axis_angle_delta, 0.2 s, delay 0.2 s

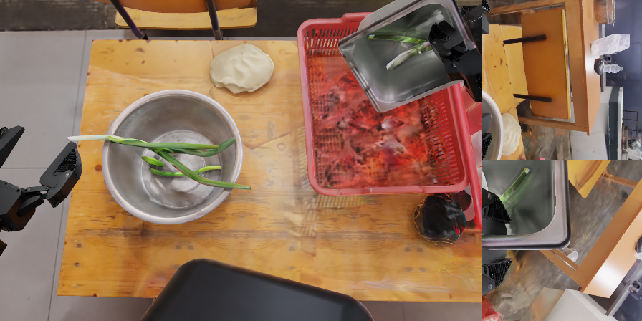R 540 -311 301, 87 6 -49, 33 -81 48, 12. L 371 323 262, 92 -28 -28, -29 -96 2, 82. Camera 142 6 852, 29 2 -96, 1 -100 -2

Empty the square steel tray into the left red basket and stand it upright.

right position: -0.2 0.5 0.7; rotation: -0.26 -0.95 0.18 17.8; gripper: 0.0
